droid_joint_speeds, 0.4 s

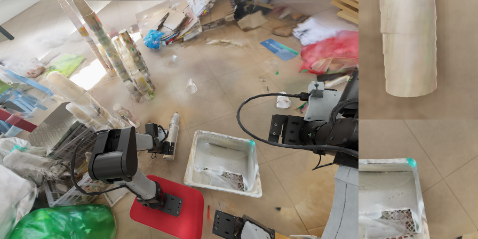R joints -12 76 99 -84 -6 -11, 276 -209 566, 49 0 -87, 2 -100 2, 98. L joints 23 102 30 -6 4 14, 244 260 174, 23 2 -97, 15 -99 1, 98. Camera 57 -28 948, 43 29 -86, 29 -94 -17

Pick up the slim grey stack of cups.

[0.00, 0.00, 0.00, 0.00, 0.00, 0.00, 0.00, 0.01, 0.04, 0.00, 0.04, 0.00, 0.01, 0.00]
